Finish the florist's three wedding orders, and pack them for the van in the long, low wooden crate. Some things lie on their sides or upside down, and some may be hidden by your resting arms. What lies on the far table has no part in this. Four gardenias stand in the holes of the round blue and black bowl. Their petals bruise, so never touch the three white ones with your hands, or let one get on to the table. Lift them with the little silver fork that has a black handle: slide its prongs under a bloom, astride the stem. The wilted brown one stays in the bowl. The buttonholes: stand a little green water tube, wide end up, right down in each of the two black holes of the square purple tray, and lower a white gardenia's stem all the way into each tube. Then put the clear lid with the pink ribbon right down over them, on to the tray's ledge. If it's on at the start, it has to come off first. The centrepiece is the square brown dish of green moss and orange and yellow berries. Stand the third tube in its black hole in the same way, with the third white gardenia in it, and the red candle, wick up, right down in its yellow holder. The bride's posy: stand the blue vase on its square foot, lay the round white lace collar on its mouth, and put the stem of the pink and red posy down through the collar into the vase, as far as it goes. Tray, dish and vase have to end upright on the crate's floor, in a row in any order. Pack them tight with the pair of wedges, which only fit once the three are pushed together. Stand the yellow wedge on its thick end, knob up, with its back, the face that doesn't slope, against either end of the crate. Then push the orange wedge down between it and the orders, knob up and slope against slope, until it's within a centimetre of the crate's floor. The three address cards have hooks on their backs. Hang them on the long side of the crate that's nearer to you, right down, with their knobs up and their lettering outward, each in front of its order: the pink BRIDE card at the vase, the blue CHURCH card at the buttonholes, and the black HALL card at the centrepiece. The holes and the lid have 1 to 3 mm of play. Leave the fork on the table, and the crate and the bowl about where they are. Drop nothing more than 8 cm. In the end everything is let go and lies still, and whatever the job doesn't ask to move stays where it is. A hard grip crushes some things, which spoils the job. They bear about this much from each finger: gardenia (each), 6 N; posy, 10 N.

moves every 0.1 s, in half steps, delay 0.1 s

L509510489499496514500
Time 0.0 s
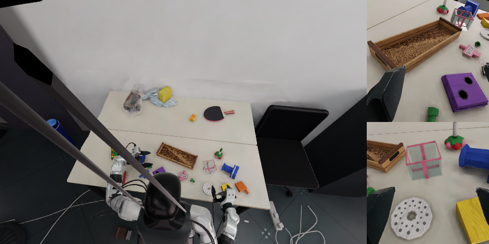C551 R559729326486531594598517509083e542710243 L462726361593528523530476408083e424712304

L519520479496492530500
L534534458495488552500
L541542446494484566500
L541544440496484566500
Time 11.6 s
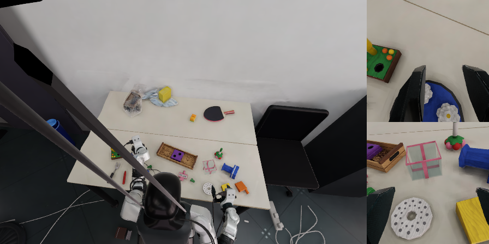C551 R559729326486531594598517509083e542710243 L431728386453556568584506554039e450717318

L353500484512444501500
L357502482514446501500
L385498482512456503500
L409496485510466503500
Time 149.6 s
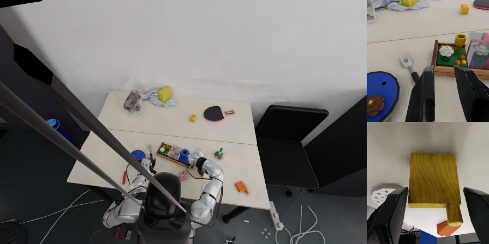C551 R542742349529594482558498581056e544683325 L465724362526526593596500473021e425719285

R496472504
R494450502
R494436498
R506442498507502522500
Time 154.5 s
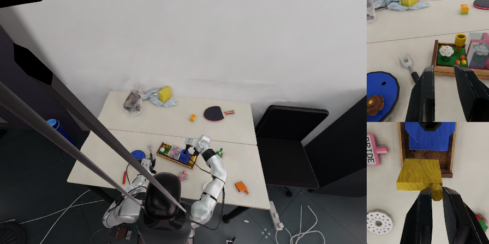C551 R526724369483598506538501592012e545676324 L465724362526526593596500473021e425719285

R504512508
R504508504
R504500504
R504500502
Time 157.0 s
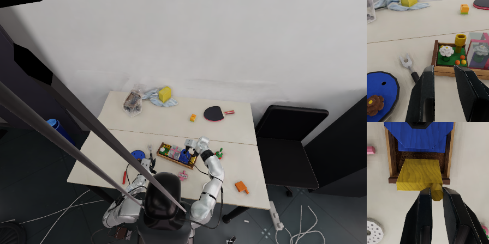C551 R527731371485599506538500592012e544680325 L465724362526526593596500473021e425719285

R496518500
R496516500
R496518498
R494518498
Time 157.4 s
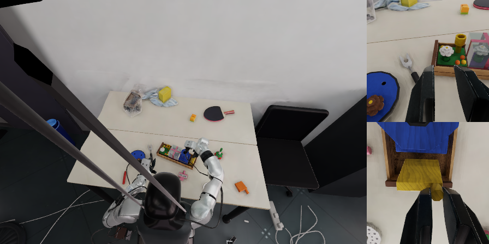C551 R527734371485599506538500593012e544682325 L465724362526526593596500473021e425719285

R494512498
R494506498
R494502500
R494502500
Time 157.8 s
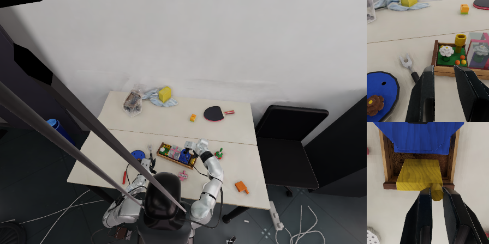C551 R527736371485599506538500592012e544683325 L465724362526526593596500473021e425719285

hold
hold
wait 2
R500500498500500500514
R500500498500500500509
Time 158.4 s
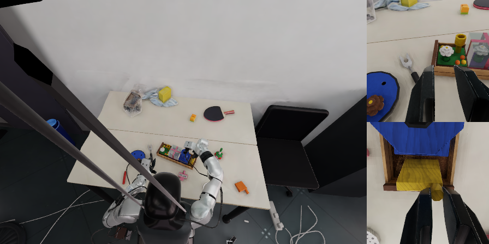C551 R527736371484599506538500593013e543683326 L465724362526526593596500473021e425719285

R500500500500500500506
hold
hold
hold
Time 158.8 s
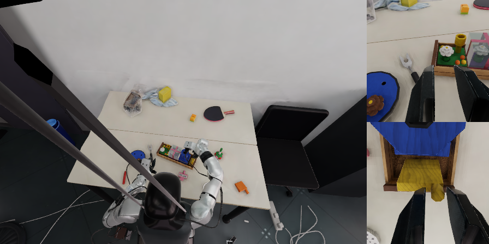C551 R527736371484599506538500593021e544683325 L465724362526526593596500473021e425719285

R502486500
R504474498
R522460493504508500500
R539454488508516500500
R575466476520542495515
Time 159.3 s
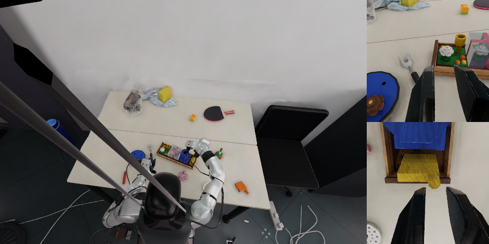C551 R530731370485599508541499591021e547681323 L465724362526526593596500473021e425719285

R598478466531562488515
R612484454543574484508
R605478452551574481500
R605468452564560490500
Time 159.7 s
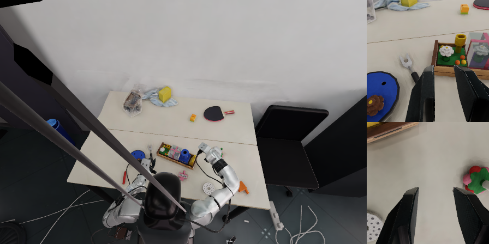C551 R550730363501596529572479566035e561682311 L465724362526526593596500473021e425719285

R610458454576548500500
R612450458583524515500
R602438470590504529500
R603434476578488536500
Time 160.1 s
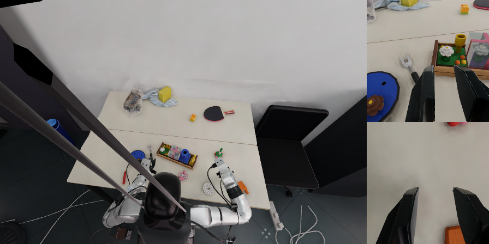C551 R570735347509584553589469534035e570694284 L465724362526526593596500473021e425719285

R605442472562482539500
R605482440520486533500
R597520410488492531500
R590540395469502524500
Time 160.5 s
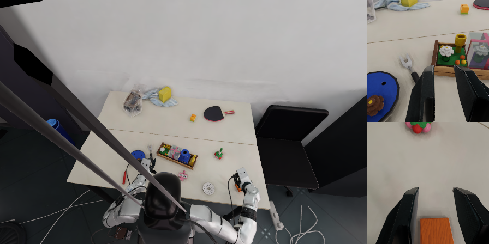C551 R588730340486565575594484531035e568697267 L465724362526526593596500473021e425719285

R584546391465510518500
R565540406471514512500
R550530423480514505500
R525518453490508503500
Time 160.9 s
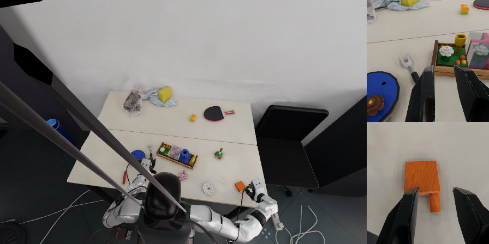C551 R601737324482574565596499527035e570695270 L465724362526526593596500473021e425719285

R511508475494502498500
R501504488
R501502490
R502502492
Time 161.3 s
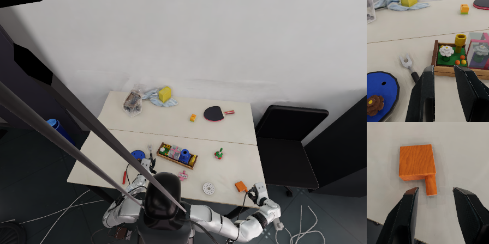C551 R603738320484575564597500525035e570695271 L465724362526526593596500473021e425719285

R501502490
R500502492
hold
R500496502
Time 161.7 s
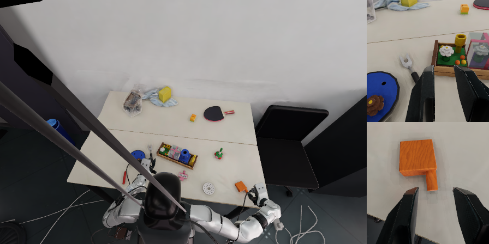C551 R603739319484576562597500525035e570695270 L465724362526526593596500473021e425719285

hold
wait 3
R496520508
R491542517
R491552519
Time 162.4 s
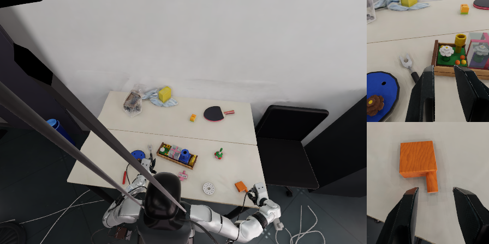C551 R603739321484576563597500525035e570695271 L465724362526526593596500473021e425719285

R494554508
R496542504
R496534502
R496522500
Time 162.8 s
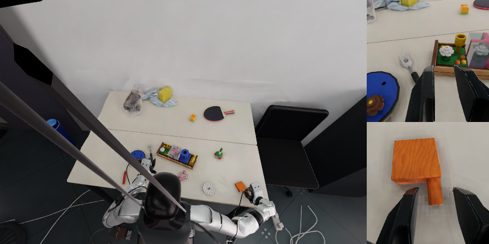C551 R602747323484576563597500525035e569699275 L465724362526526593596500473021e425719285

R498514500
R498510498498500500465
R496508500500498502465
R496506500500498502480
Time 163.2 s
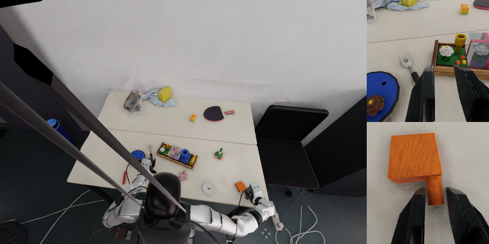C551 R602748323484576563597500524017e569700276 L465724362526526593596500473021e425719285

R496506500500498500487
R496504498498498500487
R496504500498498500487
R498504498
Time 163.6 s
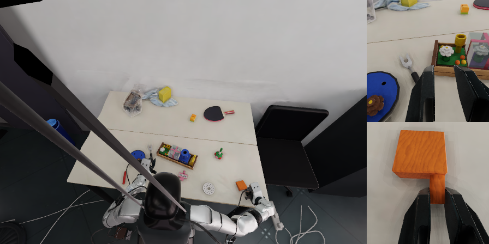C551 R602748323484576563597500525014e569700276 L465724362526526593596499473021e425719285

R498504498
R498504498
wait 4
R498482498
R498464498
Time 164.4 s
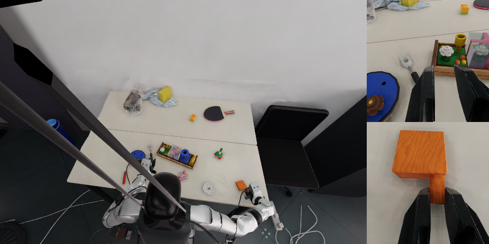C551 R602748323484576563597500525014e569700275 L465724362526526593596499473021e425719285

R491450515510488491490
R484438541523476479490
R466440568538454460490
R450446579547438445490
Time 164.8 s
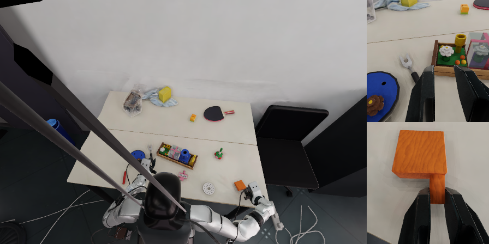C551 R599744324482576563594494534014e569698271 L465724362526526593596499473021e425719285

R434450582551430437490
R428454576550430433490
R420456573550430433490
R416458569550430435490
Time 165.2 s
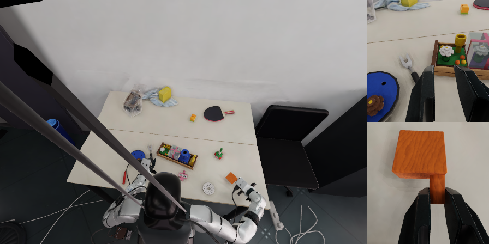C551 R588738336479564574565453560014e568701269 L465724362526526593596499473021e425719285

R413456565552428435490
R411456559551428437490
R411458553549428437490
R414460547547428439490
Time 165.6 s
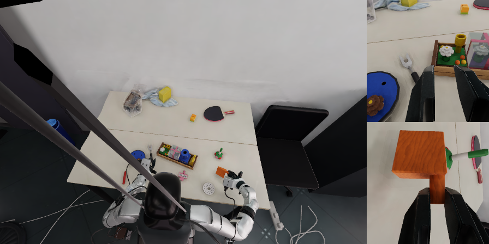C551 R572732348468552579514420558014e567703274 L465724362526526593596499473021e425719285

R414460543547426441490
R418462539547426441490
R424464530545428441490
R427466526543428444490
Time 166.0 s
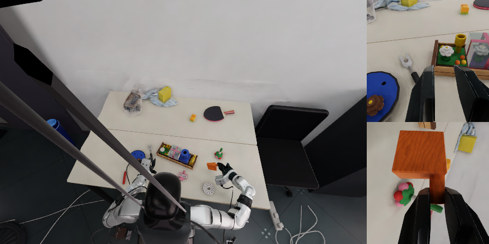C551 R557725356450544575462411527014e567704284 L465724362526526593596499473021e425719285

R429464522543428444490
R431464520543426442490
R435464516545428441490
R433464514549426443490
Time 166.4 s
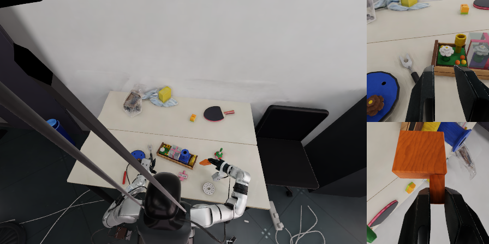C551 R543719360434545560433428481014e567699294 L465724362526526593596499473021e425719285

R432468510547430447490
R434470510545434451490e502434528
R444476507538446462490
R452484505530456472490
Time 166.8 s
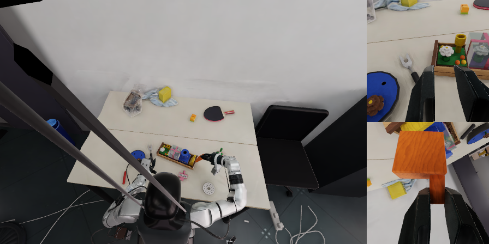C551 R533714363429553545432462437014e568690300 L465724362526526593596499473021e425719285

R458488504525464479490
R466484508525468481490
R462486508527466478490
R458486508529462476490
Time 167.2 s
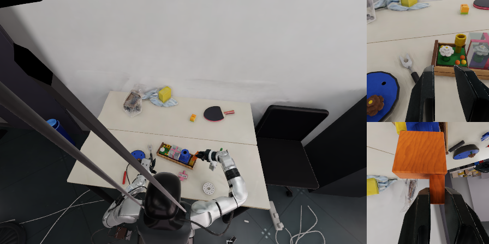C551 R525713363427558537445482419014e566683303 L465724362526526593596499473021e425719285

R464512506525466479490
R472540504519474483490
R484548505512486491490
R492532508510494497490
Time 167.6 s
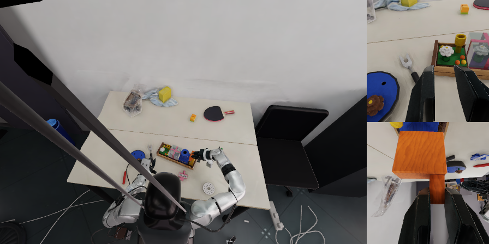C551 R519718363428563529460497408014e564678307 L465724362526526593596499473021e425719285

R499508510508498500490
R499492510508500502490
R497482510506500502490
R495478512508500504490
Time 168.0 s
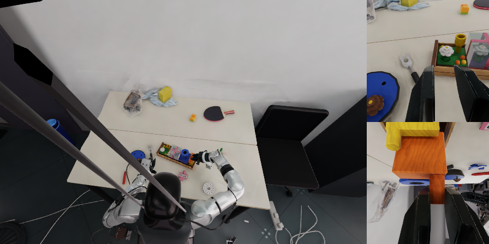C551 R519724363429564529461499408014e564679308 L465724362526526593596499473021e425719285

R497480510506500502490
R497478510506498502490
R497480510506500502490
R498488506
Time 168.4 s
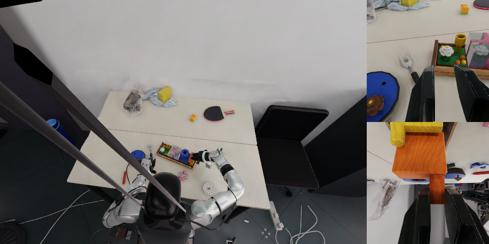C551 R519722364429563530461500408014e563679308 L465724362526526593596499473021e425719285

R498494502
R498496500
hold
hold
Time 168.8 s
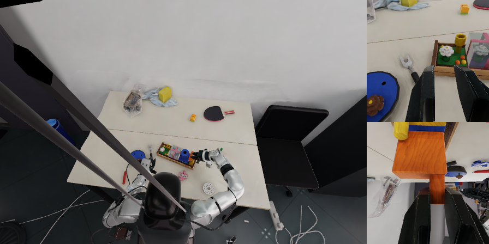C551 R519721364428562531461501408014e563679308 L465724362526526593596499473021e425719285

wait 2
R500510500
R500520500
R500528500
R500532500
R504530500
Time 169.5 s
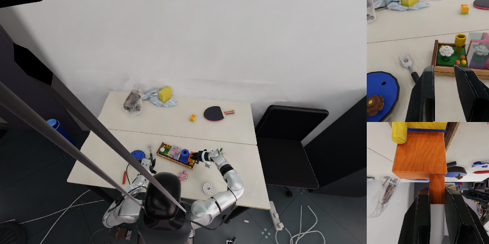C551 R518723365428562531461501408014e563679309 L465724362526526593596499473021e425719285

R504526498e492494508
R502520498e492490508
R502516498
R500520496
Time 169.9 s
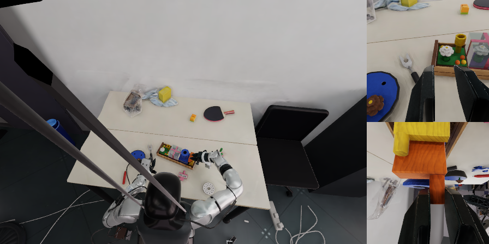C551 R519726365428562531462502408014e562679310 L465724362526526593596499473021e425719285

R500520500
R498522500
R500522500e491496513
R500520500e489492513
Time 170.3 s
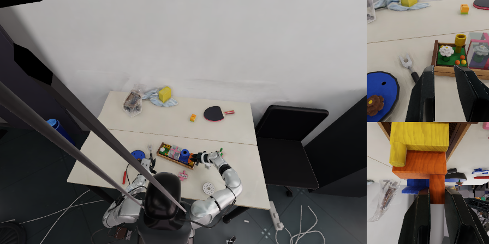C551 R518728365428562531461502408014e562680311 L465724362526526593596499473021e425719285

R500522498
R498524496
R498522498
R498522498
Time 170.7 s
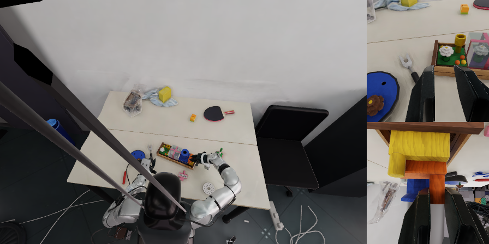C551 R518731365428562532461502408014e561679312 L465724362526526593596499473021e425719285

R500518498
R500514498e491496511
R498510498e491492511
R500510498
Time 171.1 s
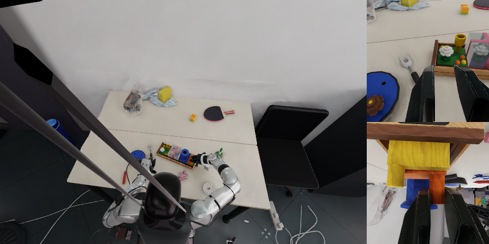C551 R518733365428562531461502408014e560680313 L465724362526526593596499473021e425719285

R500508498
R500508498
R498508498
R498508498
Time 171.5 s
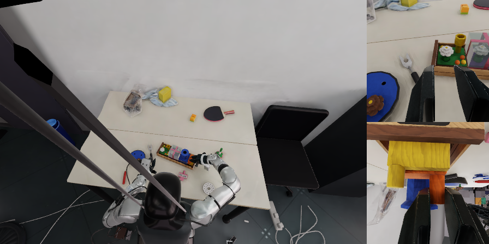C551 R518733365428562532461502408014e559679314 L465724362526526593596499473021e425719285

R500506498
R500506498
R500506498
R500504496
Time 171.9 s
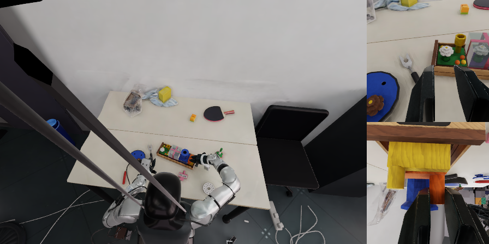C551 R518733365428562532461502408014e559679314 L465724362526526593596499473021e425719285

R500504498
R500504496
R502504498
R500504498
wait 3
R500502498498500500514 L532508492498516502540
R500502498498500498509 L565516484498534504540
R506490496498500500506 L603526472496554506540
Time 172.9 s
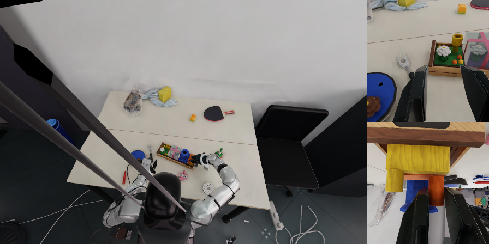C551 R518734365428563531461501408020e559679314 L468725361531526592595499468044e425719286

R510470501 L620530463496564508529
R520450499 L630532453494568508516
R528436496e509458479 L629534445493570510506
R558436499504498504500e513466477 L627536439493570512500
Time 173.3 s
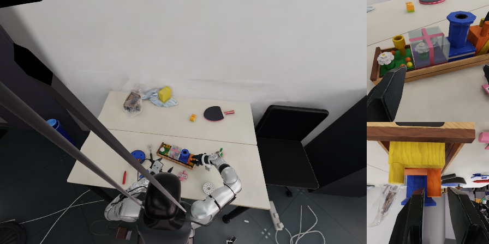C551 R520730364429563531461501408023e560677312 L489728355562529573576502435082e426719293

R586446499 L627534437493570514500
R610452498 L624534433493568514500
R614448496 L620534431493568516500
R594454493506502500500 L616536431493568516500
